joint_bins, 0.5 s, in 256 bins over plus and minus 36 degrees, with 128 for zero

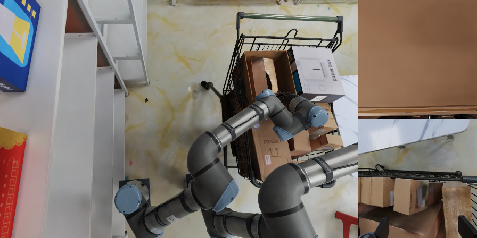R joints -167 -107 -70 -86 107 22, 88 -823 999, 30 -5 -95, -94 14 -31, 88. L joints -151 -139 -49 -59 123 128, 439 -595 869, 64 -2 -77, 4 100 1, 4. Camera 74 3 1863, 26 -7 -96, -9 -99 5

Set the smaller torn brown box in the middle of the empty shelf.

128 128 128 128 128 128 255 132 141 140 114 119 126 0
